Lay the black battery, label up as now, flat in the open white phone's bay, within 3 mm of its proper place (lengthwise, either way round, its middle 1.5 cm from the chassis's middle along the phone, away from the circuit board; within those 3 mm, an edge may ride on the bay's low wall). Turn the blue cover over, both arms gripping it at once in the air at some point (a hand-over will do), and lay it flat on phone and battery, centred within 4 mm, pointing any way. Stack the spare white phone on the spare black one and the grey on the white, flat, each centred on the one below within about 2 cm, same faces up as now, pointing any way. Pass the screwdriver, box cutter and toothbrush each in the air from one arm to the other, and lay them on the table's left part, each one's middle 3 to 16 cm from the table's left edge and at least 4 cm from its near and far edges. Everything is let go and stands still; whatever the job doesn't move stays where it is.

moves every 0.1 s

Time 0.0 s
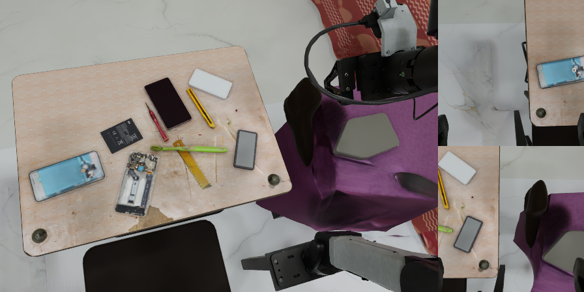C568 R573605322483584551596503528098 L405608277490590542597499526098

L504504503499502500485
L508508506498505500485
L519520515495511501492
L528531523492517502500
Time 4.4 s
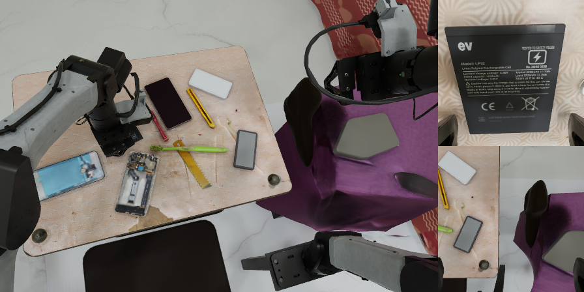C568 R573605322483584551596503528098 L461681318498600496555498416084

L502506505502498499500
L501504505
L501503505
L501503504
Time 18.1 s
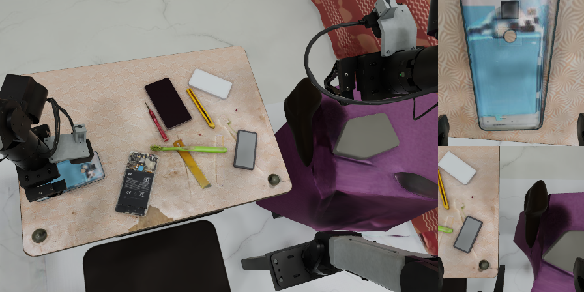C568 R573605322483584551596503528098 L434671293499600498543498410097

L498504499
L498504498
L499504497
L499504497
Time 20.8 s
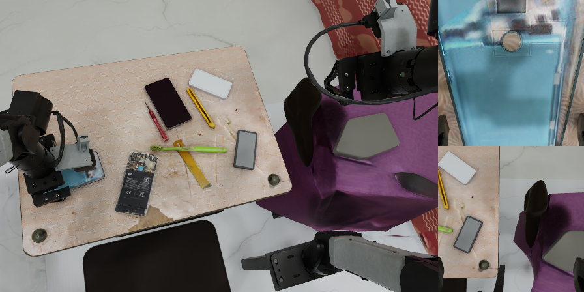C568 R573605322483584551596503528098 L433682292499600498542498409097

L500500500500500501468
L500500500500500501468
L500500500500500500482
L500500500500500500494
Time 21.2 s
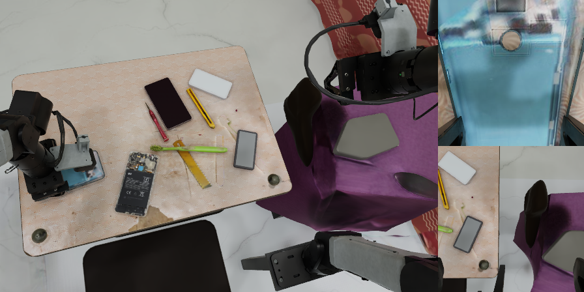C568 R573605322483584551596503528098 L433683292499600498542499409072

L500500499500500500494
L500500500500500500494
L500500500500500500504
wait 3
L500493500
L500487500
L500470500
L500454500
L502449503503498499500
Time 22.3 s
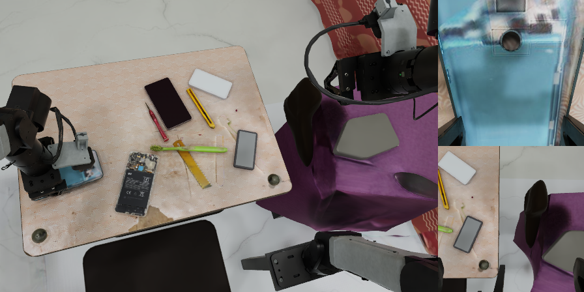C568 R573605322483584551596503528098 L433678292498600496542497409072

L503451502505496498500
L510463500509487493500
R499500500 L516473500512479489500
R490505499502501507500 L527477503517468479500
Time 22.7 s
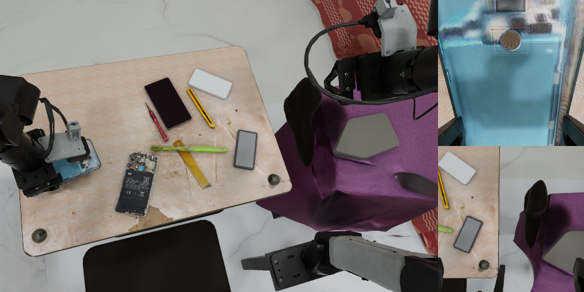C568 R573605322483584551596503527098 L435669292502600503552501414072

R481509498505503513500 L535477507521460472500
R460518496507503527500 L541475514523455463500
R442519497510503539500 L545471520523454457500
R425521499509501552500 L547468526521457451500
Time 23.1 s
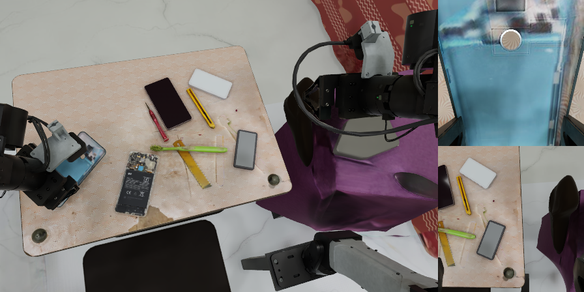C568 R563616318468578554594523524098 L445667290524594524582494443072

R414520502507499561500 L548465528518460447500
R407517504501494565500 L548462529514466445500
R404512504497489566500 L549458528512472443500
R404505504491482563500 L548453527509479442500
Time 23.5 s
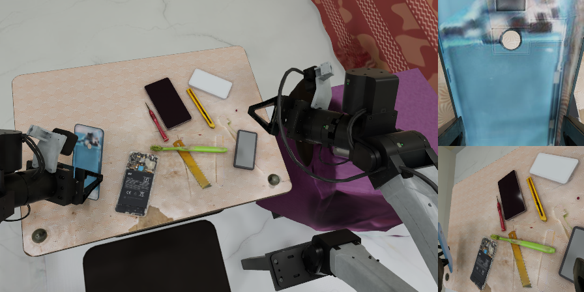C568 R538633316430552548567571521098 L456665294550574544587457474072

R405501501487476560500 L548450525507484441500
R406500498483468554500 L549446523504492442500
R405502492480462550500 L549447521501498443500
R408504486479457542500 L548449517497505447500
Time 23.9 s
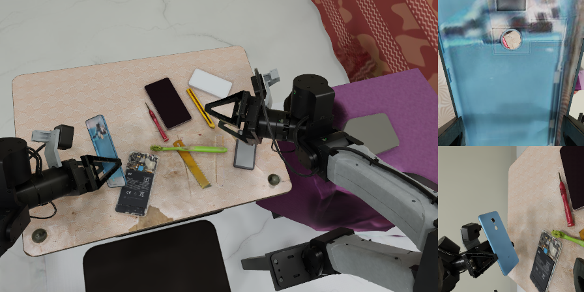C568 R515642318407525525529595510098 L468659299573545551557418490072

R412506480479454536500 L546447513495510449500
R428502478483458528500 L544445509494515455500
R445491481490464522500 L541445506494519459500
R470478484499476517500 L535446504497519468500
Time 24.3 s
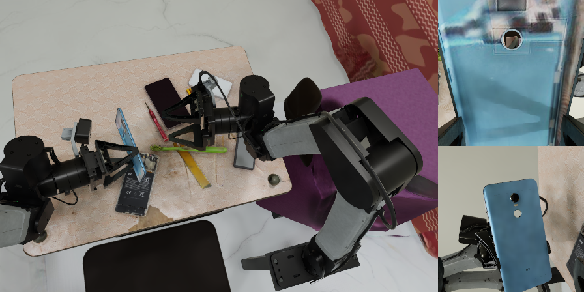C568 R494650316401505489506599490098 L479654303590518540517402504072

R491472487505486512500 L529448503500518474500
R499478490506492508500 L520455499503514483500
R500488494504495504500 L513464497504511488500
R500492496503496503500 L507473496505507493500
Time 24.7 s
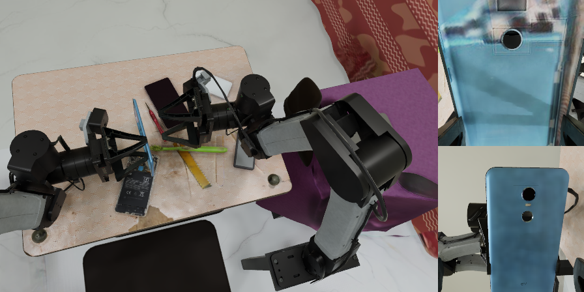C568 R493645314402498482499600493098 L484647304595504530501400509072

R500494497502497502500 L505479497506505495500
R500496498502498502500 L504482498507504497500
L504484499507503498500
L504484499508503498500
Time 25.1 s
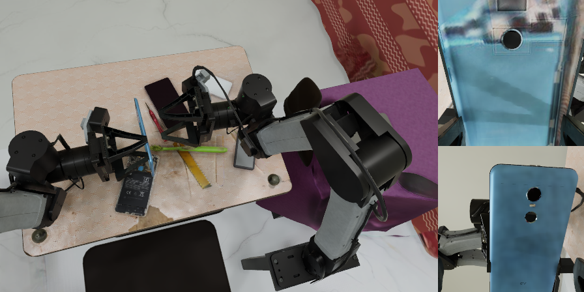C568 R493644313402496480497600495098 L484645304596501528499400508072

R499502500 L503486500507502498500
R499503501 L502489500506502499500
R499503501 L500494500503501499500
R499502500 L500498500
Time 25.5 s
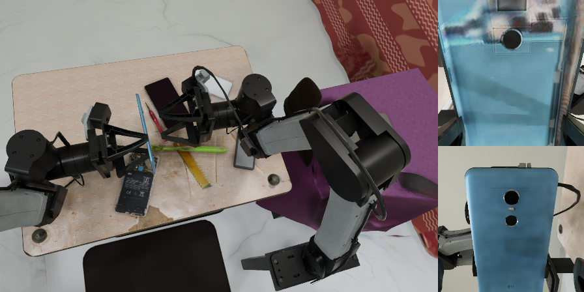C568 R493644313402496480497600495098 L485642303597498526498400503072

hold
hold
hold
L500502500
L500502500
L500502501
hold
L500502500
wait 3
R498500500
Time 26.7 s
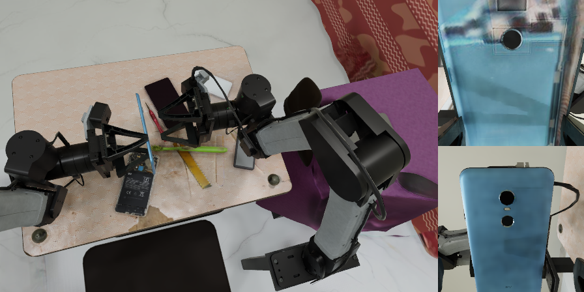C568 R493644313402496480497600495098 L485641303597498526497400502072

R496500499500499499500
R489500498500498500500
R483499498500497500500
R479498499500497501500
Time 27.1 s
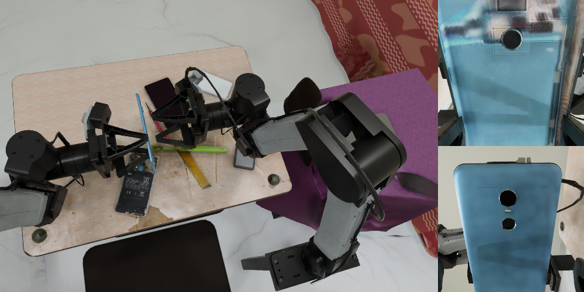C568 R489644311403496476498600495098 L485642303597498526497400503072

R478501500499497500500
R483502501
R488502502
R494502503
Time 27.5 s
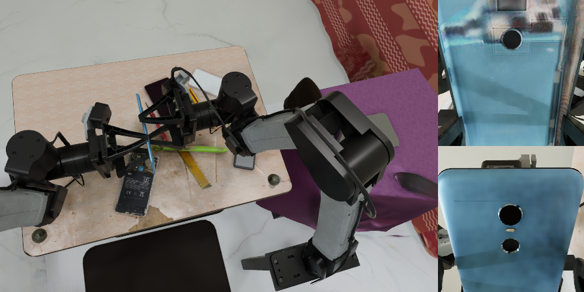C568 R484644310404496473498600494098 L485642303597498526497400503072

R497502504
R498502505
R498502504
R498501504
R498501504
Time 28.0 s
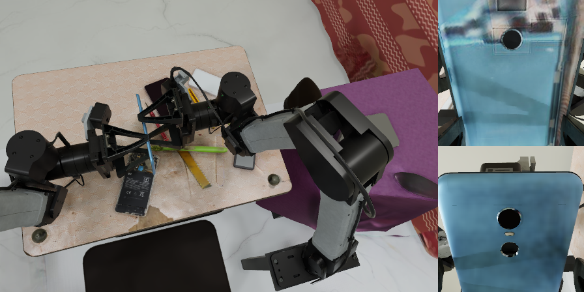C568 R484644311404496474498600494098 L485642303597498526497400503072

R499501503499501500467
R499501502499500500467
R500501501500500500483
R500499501501500501494
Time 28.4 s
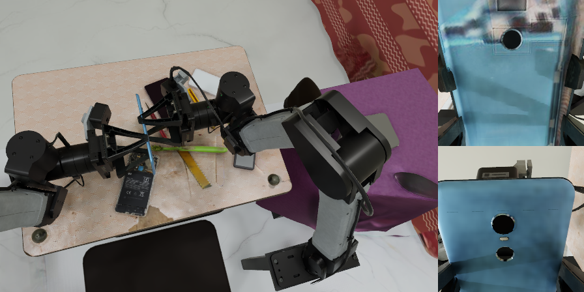C568 R483644311403497474498600492073 L485642303597498526497400503072

R500499501501500501494
R500499501501500501494
R500498501501500501504
hold
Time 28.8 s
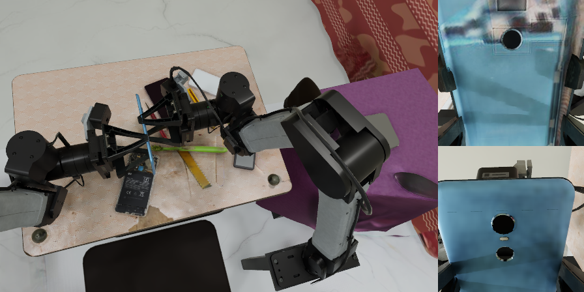C568 R483645311403496474498600492073 L485642303597498526497400503072

hold
R500498500
R500498500
R500498500
R500498500
R500498500
R500498500
R500498500
R500498500
R500498500
R500498500
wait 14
L500500500501500500526
L500500501500500500526
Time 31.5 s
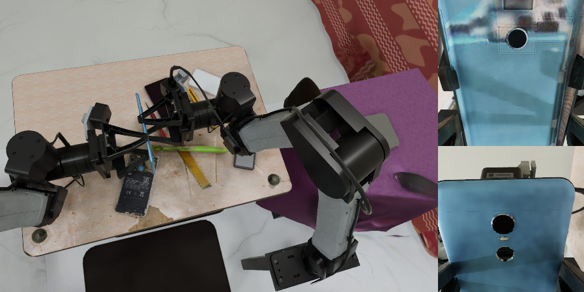C568 R483643311404495474496600495072 L485642303597498526497400503089

L499500501500500500517
R501507499496500496500
R501508499495500496500
R501508499495500496500
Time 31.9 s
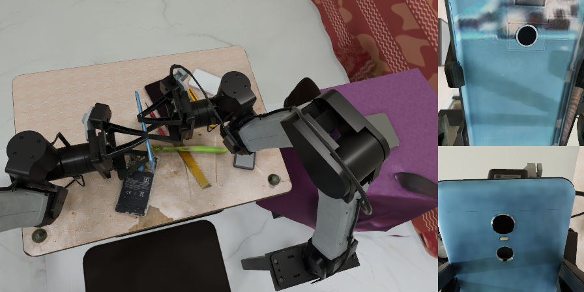C568 R483643312404495474495600496072 L485642303597498526497400503097

R501506499496500497500
R501504499497500497500
R501503499 L494500499
L487500497
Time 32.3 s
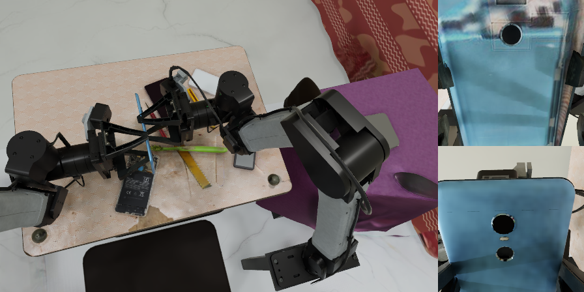C568 R483645312404497474499600493072 L485642303597498526497400503097

R502498499 L472500492
R503497499 L459500488
R510498501500500501500 L459499485498498500500
R516499502499500500500 L466495484498496501500
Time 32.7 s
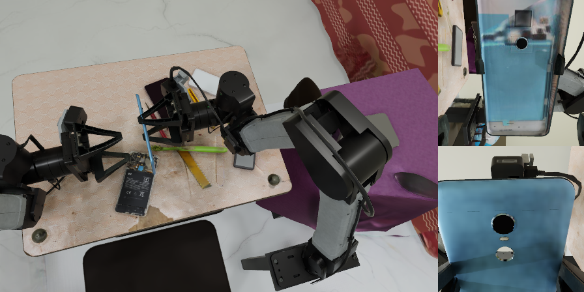C568 R484645311403497474499600492072 L472644302595499530497400506097

R516503500495504496500 L473493485493489503500
R513503497491506492500 L474494487488482505500
R503508488485510482500 L467501490479473511500
R494516485481515473500 L458510495472465518500
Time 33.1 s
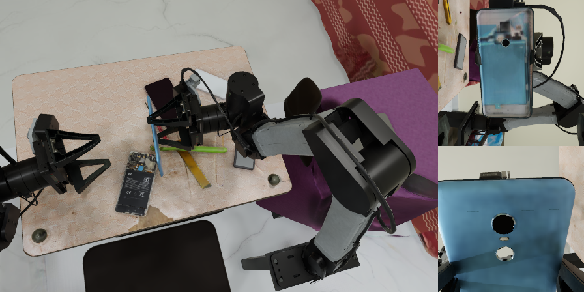C568 R488644310402504482507598484072 L464637298589506546501401513097

R489527480480517460500 L452520494464463527500
R488538476481518450500 L449533491456463534500
R491547478486516439500 L444537488450466544500
R496549479492513433500 L438535480447469552500
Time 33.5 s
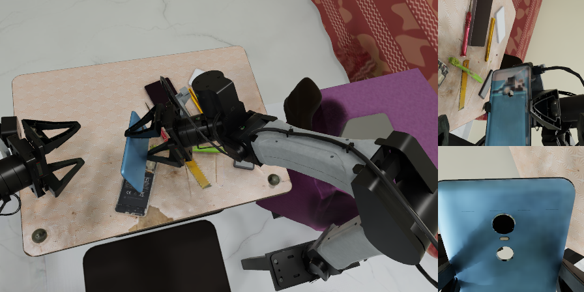C568 R479645302409541492542586469072 L453637302567538564514409539097

R503551477499508426500 L433533471443476561500
R510556474504503421500 L430533461439484567500
R519561474508497422500 L434534455439493566500
R530559475510493424500 L437536450440500562500
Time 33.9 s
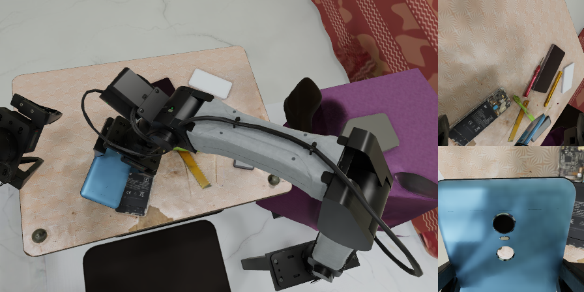C568 R468652294450586498584549476072 L440641305524586545542449575097

R538556482509493438500 L447530447450504548500
R540550489509493451500 L457520450461505536500
R538550494505496466500 L470508459474504523500
R529548499503499478500 L481501472484503514500
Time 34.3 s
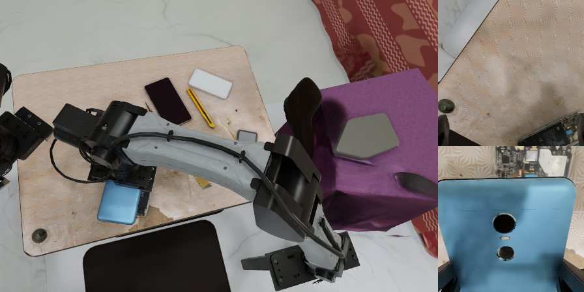C568 R473665290488599503598513486072 L430648297496599513554491583097

R519536502502500487500 L489499479490502509500
R513528501501501491500 L492499484493501506500
R507520502500501494500 L494499487494501505500
R505517501500501494500 L495499489495501504500
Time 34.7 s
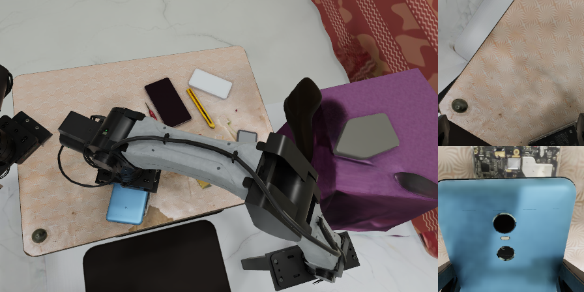C568 R475669290492600505599509486072 L429648294492599509555497583097

R507517500499501494500 L497499491496501503500
R507517500499501493500 L498499495498501502500
R507516500499501494500 L499499497
R507516500499501494500
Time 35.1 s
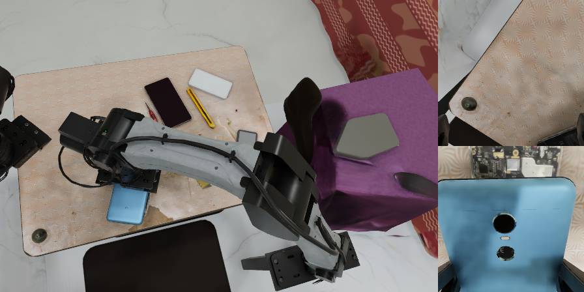C568 R476671290493600505599507486072 L428648292489599506556501583097

R506513500499501495500
R505507499500501496500
R504502499
R503499500
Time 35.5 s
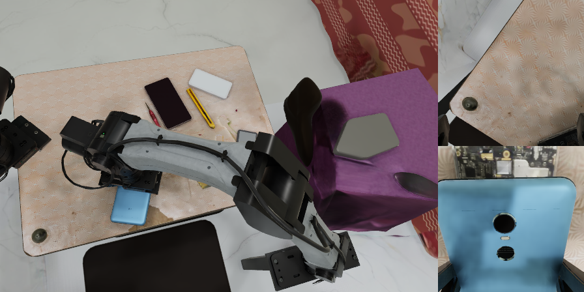C568 R477674290497600505599504486072 L428648292489599506556501583097

hold
hold
hold
hold
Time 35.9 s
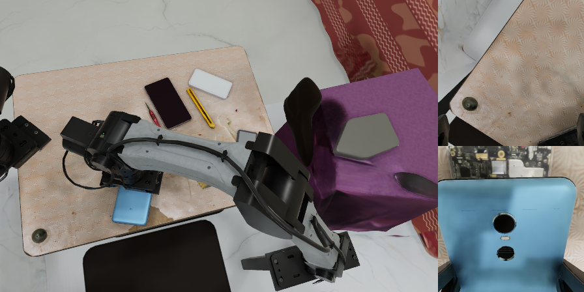C568 R477674290498600505599503486072 L428648292489599506556501583097

hold
hold
R498499500
hold
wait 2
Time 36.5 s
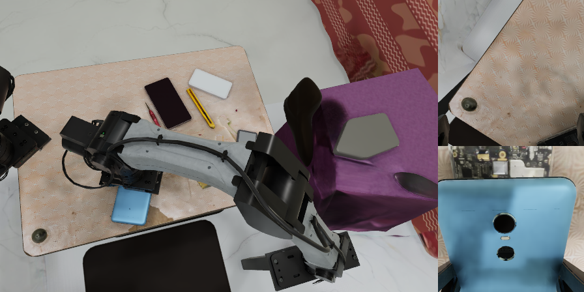C568 R477674290498600505599503486072 L428648292489599507556500583097

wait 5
R500503506
R500505511499501500500
R500509517
R502511520499502501500
R503510516
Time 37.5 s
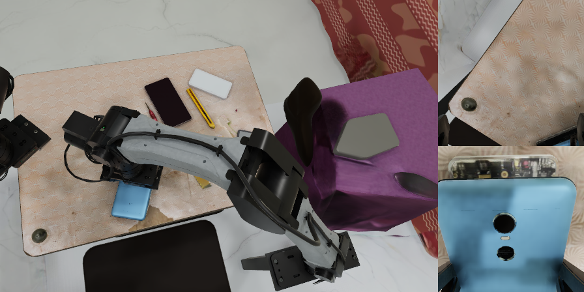C568 R477676294498600504598502483072 L428648292489599507556500583097

R501508510
R499508503
R499510500
R501512500
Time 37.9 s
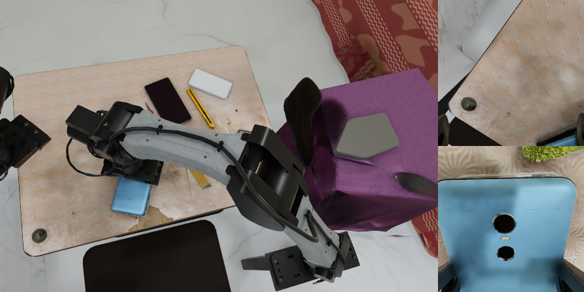C568 R476677296497600505598504482072 L428648292489599507556500583097

R502513499
R503512499
R502510499
R502508499
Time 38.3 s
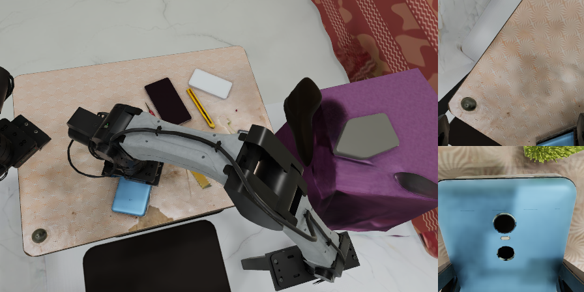C568 R476678296497600505598504482072 L428648292489599507556500583097

R502507499
R503507499
R503506499
R503505499
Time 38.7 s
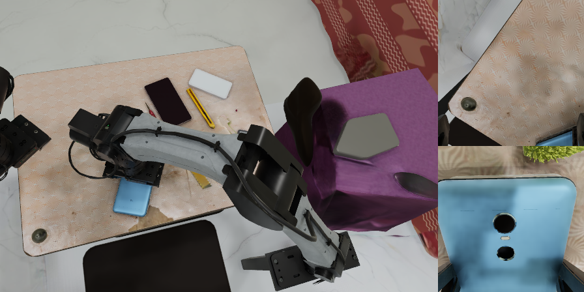C568 R477679296497600505598503483072 L428648292489599507556500583097

R501503500
hold
hold
hold
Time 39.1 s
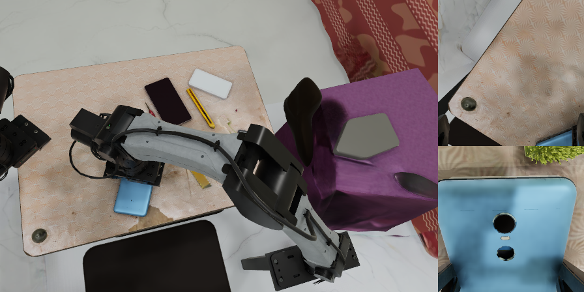C568 R477680296497600504599504484072 L428648292489599507556500583097

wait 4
R500501499
R500502499
R500502499
hold
hold
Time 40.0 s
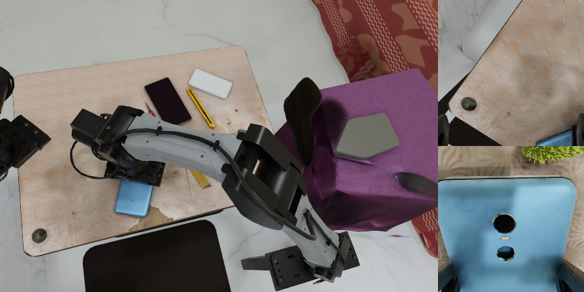C568 R477680296497600504599504484072 L428648292489599507556500583097

hold
hold
R500500500500500500515
R500501500500500499515
R500501500500500499511
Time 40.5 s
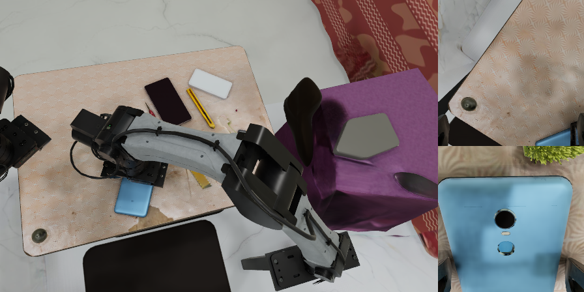C568 R477681296497600504599503484086 L428648292489599507556500583097

hold
R499496500
R499495500
R499481500
R499468501
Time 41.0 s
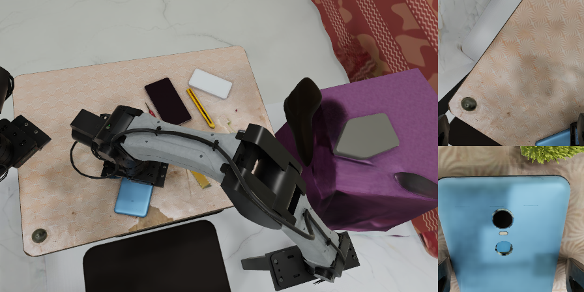C568 R477680296498600503599503484087 L428648292489599507556500583097

R499457501
R501451500
R505459499500500500500
R508467499501499500500
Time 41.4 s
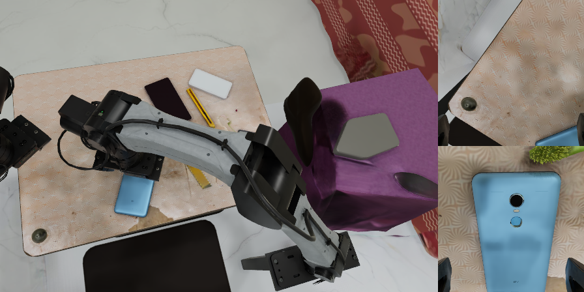C568 R475670297497600504599503484087 L428648292489599507556500583097

R517462507503495504460
R522449516507490509460
R535443533514482516467
R542444548521476522488
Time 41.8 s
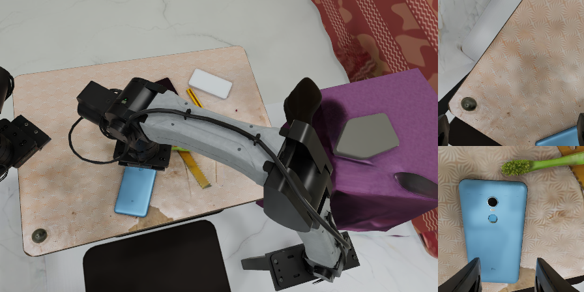C568 R486661300492599506599509492039 L428648292489599507556500583097

R548461559531470522494
R545474568539467521500
R541490571546465516500
R537497575551465512500
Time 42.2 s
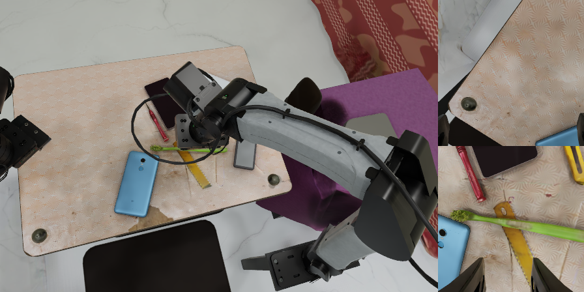C568 R509661314474593525595521521036 L428648292489599507556500583097

R527503572551469508500
R520504568550473505500
R505501556543479504500
R497498546536485504500
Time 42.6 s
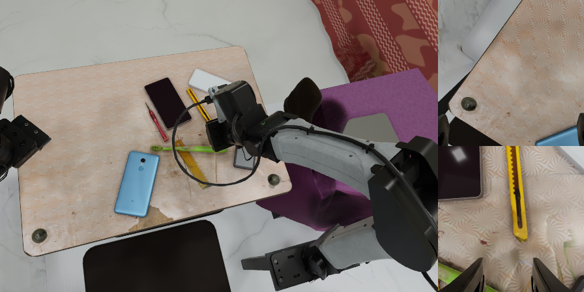C568 R522674327464582546587511548036 L428648292489599507556500583097

R489488536528490505500
R489486528520494505500
R491482521514497505500
R493482517511499505500
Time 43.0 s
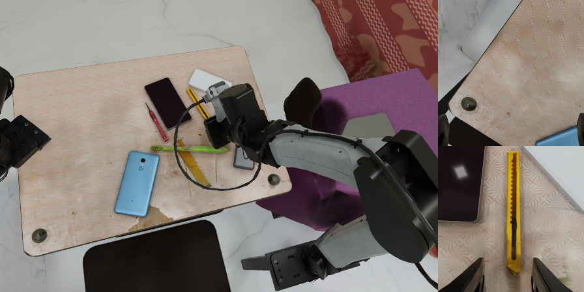C568 R520675332459574554583506555036 L428648292489599507556500583097

R495486512508500504500
R497488510507500503500
R498490509506500502500
R498490508506500502500
